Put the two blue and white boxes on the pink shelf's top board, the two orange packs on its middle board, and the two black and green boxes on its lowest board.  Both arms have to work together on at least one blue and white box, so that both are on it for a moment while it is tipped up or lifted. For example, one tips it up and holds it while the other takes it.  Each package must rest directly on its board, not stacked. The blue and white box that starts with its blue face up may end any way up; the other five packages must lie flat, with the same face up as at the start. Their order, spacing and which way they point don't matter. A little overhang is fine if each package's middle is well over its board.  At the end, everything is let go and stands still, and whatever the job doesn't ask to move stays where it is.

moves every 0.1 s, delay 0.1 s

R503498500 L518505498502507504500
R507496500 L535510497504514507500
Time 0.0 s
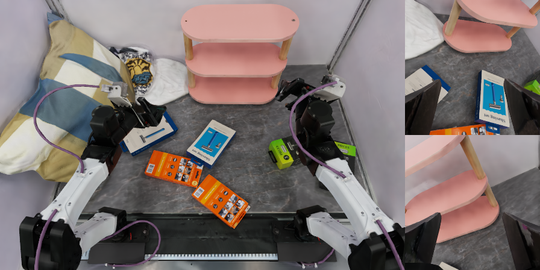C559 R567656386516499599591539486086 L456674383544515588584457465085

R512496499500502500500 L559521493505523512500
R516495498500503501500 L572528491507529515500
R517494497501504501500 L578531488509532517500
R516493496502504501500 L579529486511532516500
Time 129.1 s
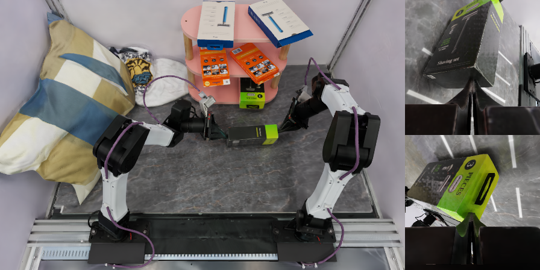C559 R563712381445583509575554462000 L517714378597522513525431432000

R467495507464524516500 L488486498473502490500
R471495511468522515500 L491494500473501492500
R476497511474517513500 L494498501478501494500
R479499509478513511500 L496496503484501495500
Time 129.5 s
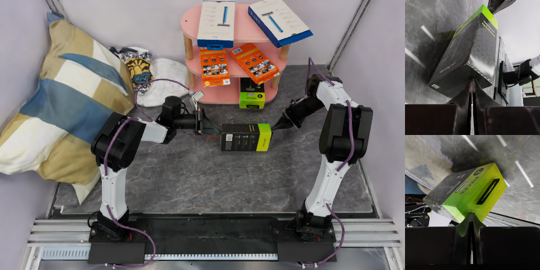C559 R559713383438579500558545432000 L511712381598518512522414454000

R483500505485507509500 L500492501492503495500
R486500503490503507500 L502491498498503496500
R488503501493501505500 L503494495501504496500
R489505500494500504500 L504496494503504497500
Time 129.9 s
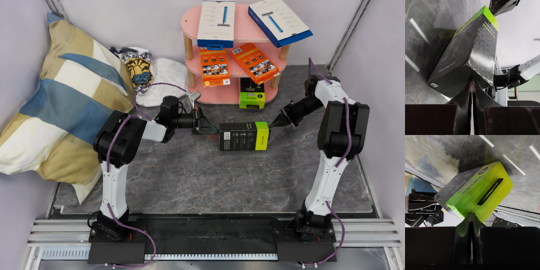C559 R557713385435576497550541423000 L510713383598517513520409465000

R489508499494500504500 L504500493503504497500
R489511499494499504500 L503503492502505498500
R494512499494499504500 L500504492502504498500
R499513499494499504500 L496505491501504499500
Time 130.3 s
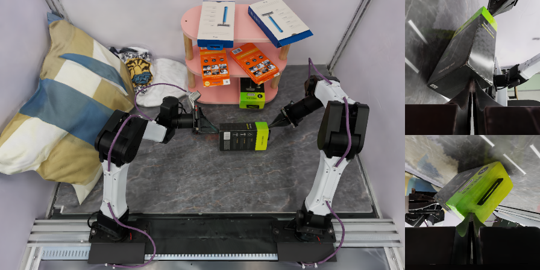C559 R557714385434575497549540423000 L510714383598515512519409464000

R503510498493499504500 L492503490499504500500
R506506497494498503500 L488503489498504501500
R510494498495498502500 L484496487498504502500
R512484499496497501500 L481490486499503503500
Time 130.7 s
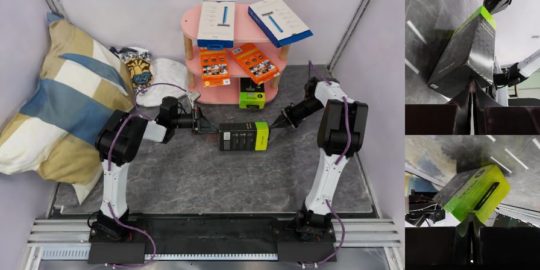C559 R558715385432574495548539422000 L509714383598514511517409463000

R517479501502496497500 L484478487510505505514
R518479500506494492500 L490465488522507507508
R517483497509492489500 L498460488531509508526
R518481496512491485500 L502462490535509508517
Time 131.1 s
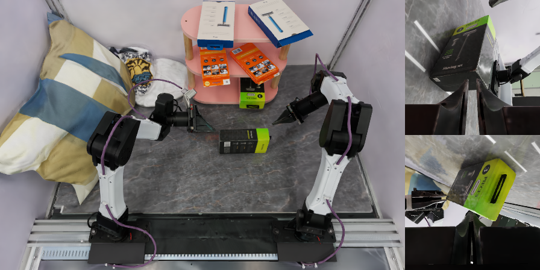C559 R561710387433574497550541424000 L505709383598518511521413456011

R519478498515491484500 L505471491534509509538
R520479500516491483500 L507481490532509510524
R521482501516491482500 L506488491533508511539
R522486503516490481500 L504490492535508511523
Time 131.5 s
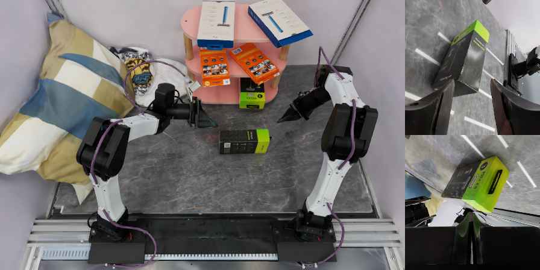C559 R564704386441581503559545433000 L507700382597521510522433429052

R523487505518490479500 L505492492537508512530
R524486507520489478500 L506492494540509512514
R523485508521489477500 L509496495541510512511
R523485508521489477500 L510501496541510512500
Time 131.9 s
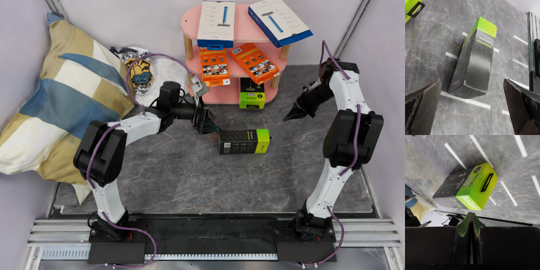C559 R569699386453587512570545445000 L510699382596527511521461410084

R518490505518490479500 L510506495535510511500
R513495502514491481500 L510508494529509510500
R508501502509493486500 L505504494520507507500
R506503504505495489500 L501501495512504504500
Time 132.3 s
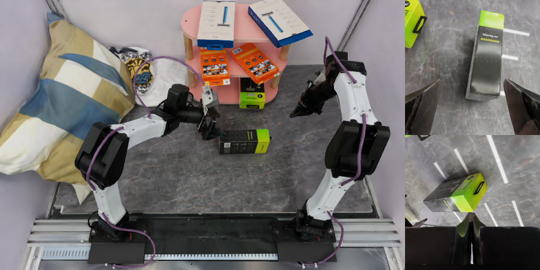C559 R573693385465590524580543458000 L514702381594532511515491401085

R506505505503496492500 L498499496507503503500
R505506505502497493500 L497499495504502502500
R504505505501498494500 L498498494503502502500
R504505505501498494500 L498498494
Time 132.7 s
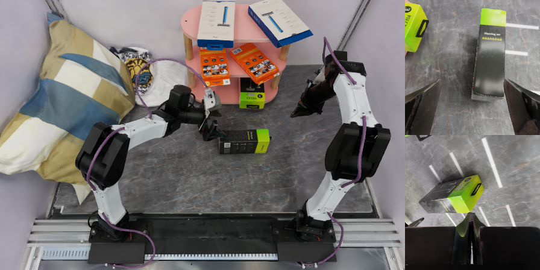C559 R573693386467591526583541461000 L514702381593533512513499401085

R503504504501498495500 L498498494
R502503503501499497500 L499497494
R502503503 L500496495
R501502502 L500498496
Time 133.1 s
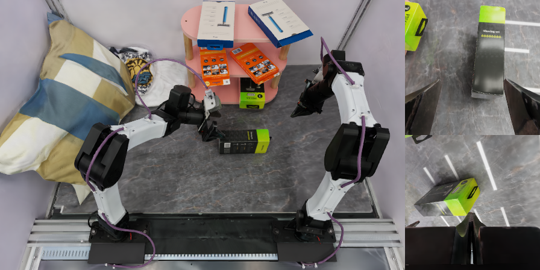C559 R574694386471592527585538463000 L513702381593535512512500401085

L500501498
R499502500 L499504499
L499504499
L499504499
L499504499
L499503500
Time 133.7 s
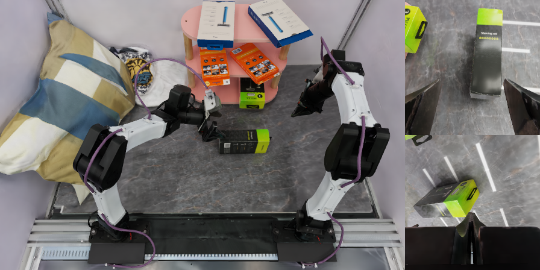C559 R574694387471592527585537463000 L514701380593534511512501401085

hold
hold
hold
hold
hold
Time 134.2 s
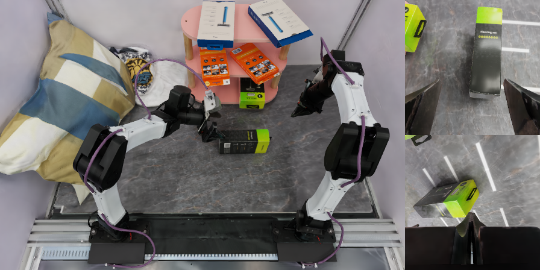C559 R574694387471592527585537463000 L513701380593535511512501401085

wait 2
L502500490500506499500
L504499479501513499500
L507511482502512498500
L510523487502509498500
L511535492502506498500
L512545495501504499500
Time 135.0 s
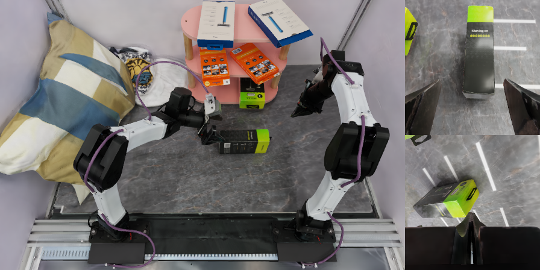C559 R574695387471592527585537463000 L514704377594534506506502400085

L510543495500504499494
L509534496501503499494
L508519498501503498475
L507509498502503498479
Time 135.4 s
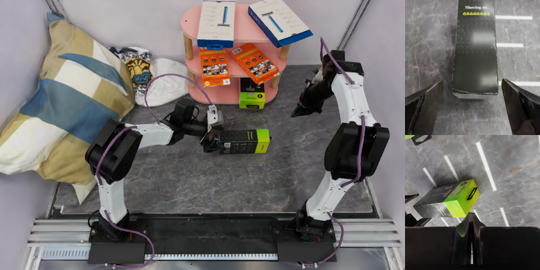C559 R574694387471592527585538463000 L515717375593536503504499400077

L506505498501503499465
L505504497501503499479
L504505497501502499483
L504506498501502499487
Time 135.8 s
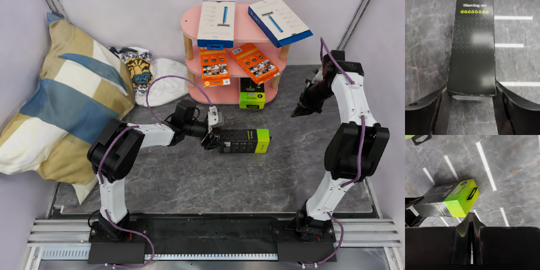C559 R574694387471592527585538463000 L516718375594535503504500400050

L504506497500502499486
L504506497500502500486
L503502496
L503498496499502500490
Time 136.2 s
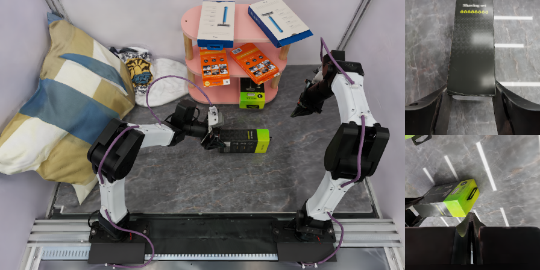C559 R574694387471592527585538463000 L516718375594535503503500400049

L501492498500501501490
L500486499500500502490
L498474504508494508490
L496462509517488512490
L495454512527484515490
L494451516534482516490
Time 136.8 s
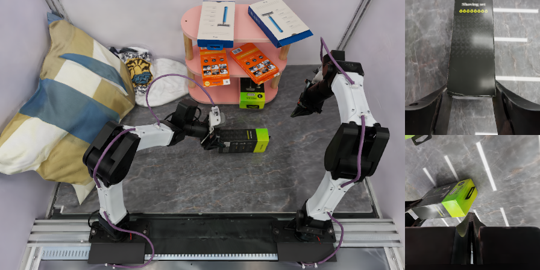C559 R574694387471592527585538463000 L515715374590543509508504400049

L492454517537483516490
L489461515537482517490
L485468513536482518490
L482470513536481518490
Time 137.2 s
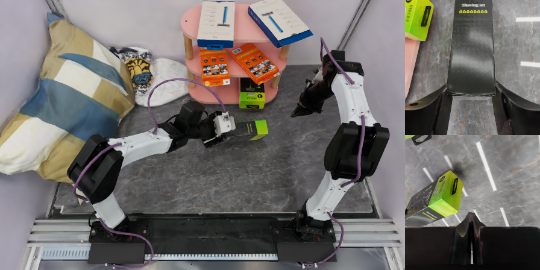C559 R574694387471592527585538463000 L514706375579552534517534408049

L482468513537481518490
L482464515538480517490
L484461516538480516490
L485458517538479514490
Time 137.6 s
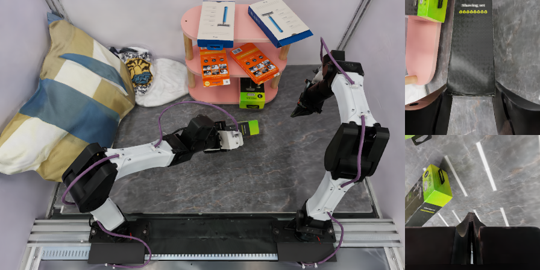C559 R574694387471592527585538463000 L509706373561556556516561422049

L486456520539478512490
L487456521539477512490
L489460524537476512490
L490467525535474513490
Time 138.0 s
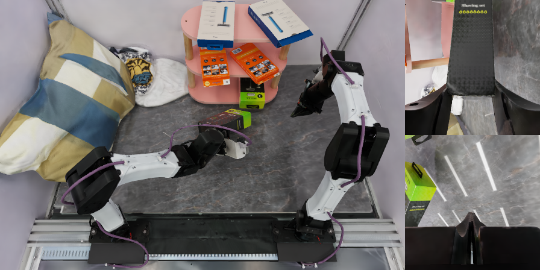C559 R574694387471592527585538463000 L507700375543546578510583445049

L491472529533473514490
L494469532533473512490
L500467536530475508490
L504468537526478504490
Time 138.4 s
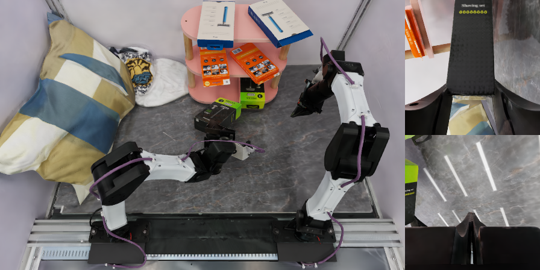C559 R574694387471592527585538463000 L505703381520532593497595468049

L502468527520483499490
L499469517515488496490
L494470509511490494490
L495472507509492493490
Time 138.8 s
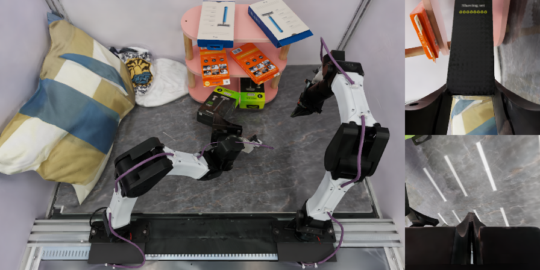C559 R574694387471592527585538463000 L507702387509520597492598480049

L496475506508493493490
L497477506507494494490
L498480505506495494490
L498487503504497495490
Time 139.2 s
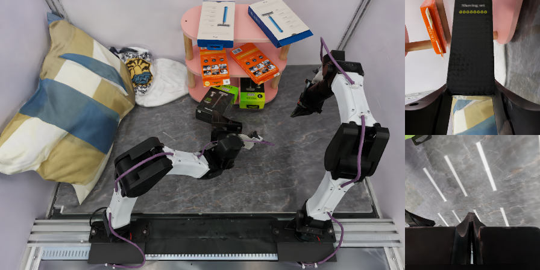C559 R574694387471592527585538463000 L507697389505515599495599485049

L499495501502499498490
hold
L501502500
L501503500
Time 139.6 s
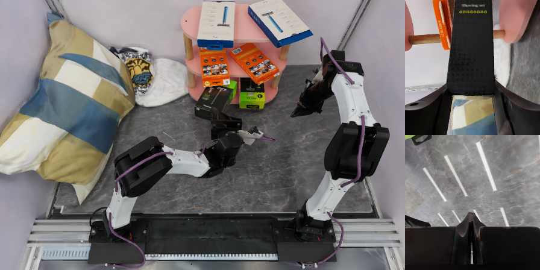C559 R574694387471592527585538463000 L506694389503512599499599488049

L501504500
L501504500
L501504499
L501504500
L501504499
L501503499
L501503499
L501503499
L500503499
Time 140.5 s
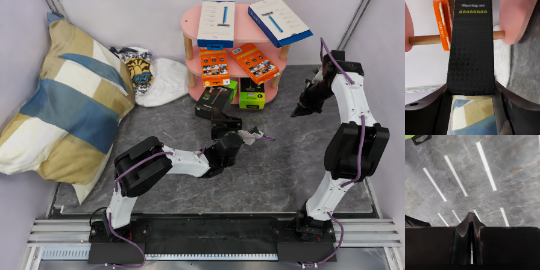C559 R574694387471592527585538463000 L506694389504512599499599488049

L500503499
L499503499
L499502499
hold
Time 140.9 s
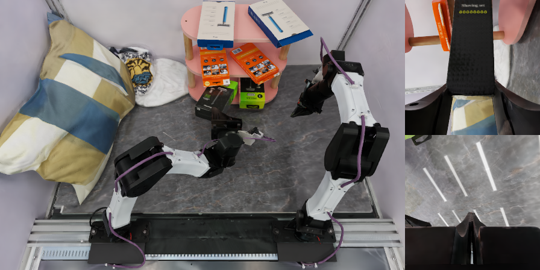C559 R574694387471592527585538463000 L506695389504512599499599488049

hold
hold
hold
L501504514498500500490
L501509528496500500490
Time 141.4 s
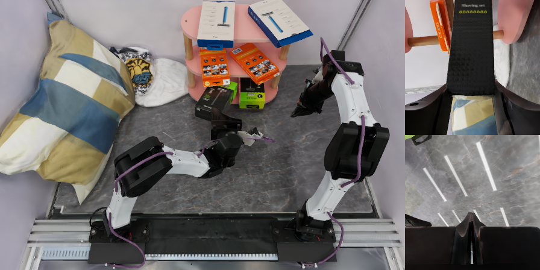C559 R574694387471592527585538463000 L506695389504513599498599487049

L502515539496500500490
L502518545496499498490
L505518542498500497490
L509516538500501496490
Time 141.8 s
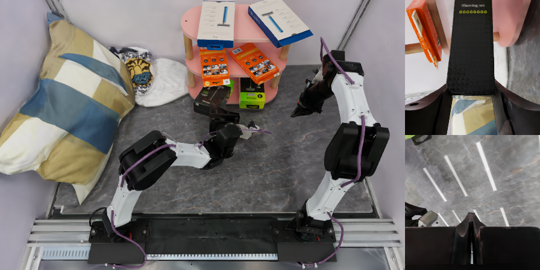C559 R574694387471592527585538463000 L504701400502518598494598483049

L511511536502502495490
L512507536503502495490
L510502536505502494490
L509497537507501494490
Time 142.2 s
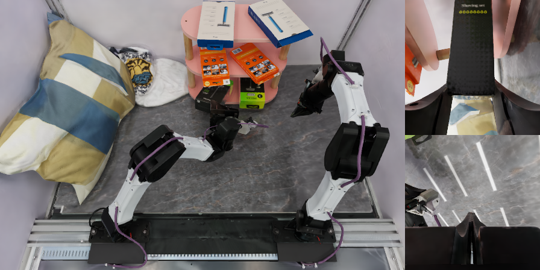C559 R574694387471592527585538463000 L505710410502521598493598479049

L508494535508501494490
L508492535508501494490
L508491533508502494490
L507492531508502495490
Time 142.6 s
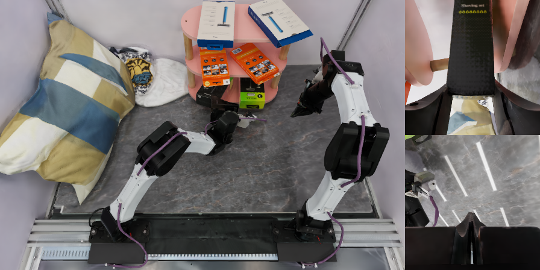C559 R574694387471592527585538463000 L506714419502519598495598482049

L505495523507501495490
L505498516506501495490
L505500509505501496490
L506502506504501496490
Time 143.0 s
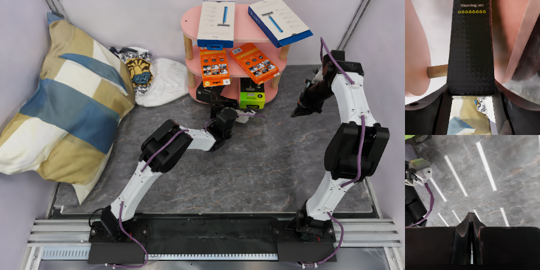C559 R574694387471592527585538463000 L506716425502515599496599485049

L505504506503501497514
L505506505502501497511
L504510505502501498528
L504512505502501498518
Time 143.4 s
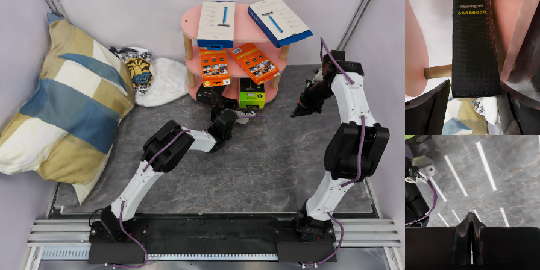C559 R574694387471592527585538463000 L506718425502514599497599486062

L504506505502501497514
L504501505502501497500
L504498504502501498500
L504498504
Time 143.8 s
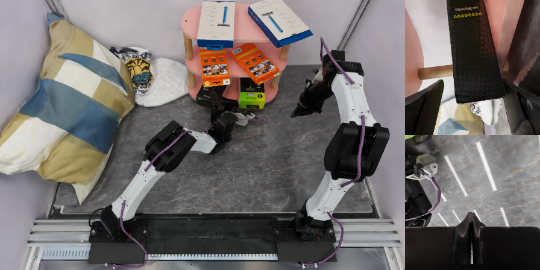C559 R574694387471592527585538463000 L506721425502514599497599486077

L504499504
L503500504
L503501503
L501503502
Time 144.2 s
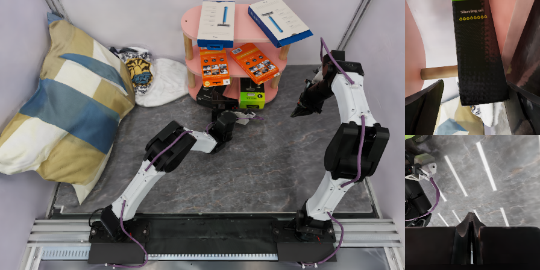C559 R574694387471592527585538463000 L507720426503512599499599488077

L500503501
L500502501
hold
hold
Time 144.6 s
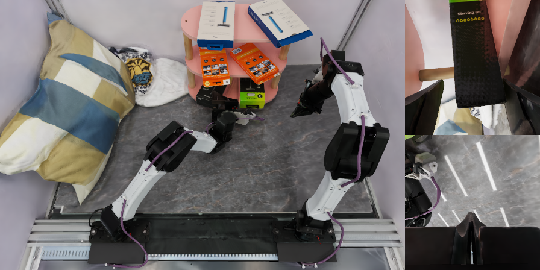C559 R574694387471592527585538463000 L507721426503512599499599488077

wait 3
L499499490500499499500
L497498481501498498500
R500499499 L496499465500498499500
L495499451
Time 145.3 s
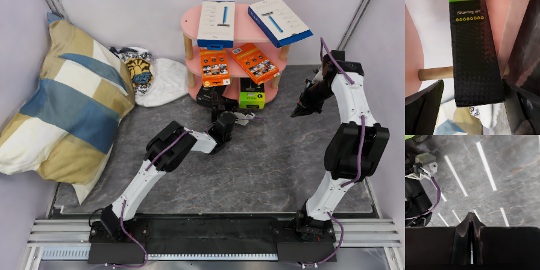C559 R574694387471592527585538463000 L506722425503512599499599488077

R500498500500500500517 L498484451499499500500
R500497500500500500517 L498474459498500501500
R500497501500500500537 L497469474
R500497501500500500523 L493466486500498498500
